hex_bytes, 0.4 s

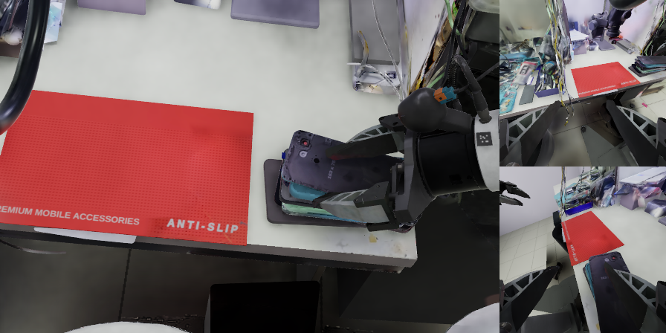R 155 601 362, -77 62 14, 34 23 91, 82. L -244 557 240, 25 59 77, 95 -1 -30, 82. Camera 711, 10 85 52, 99 -12 0

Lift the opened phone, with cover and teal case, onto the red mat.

7B581A8588025CE6E2000800800800800800800000
